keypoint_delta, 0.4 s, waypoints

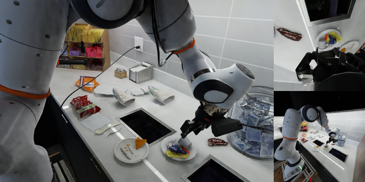R 219 491 587, -29 92 26, -88 -14 -45, 70. Camera 574, 0 44 90, 100 0 0

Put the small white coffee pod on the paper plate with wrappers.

R506453493503499504495497500
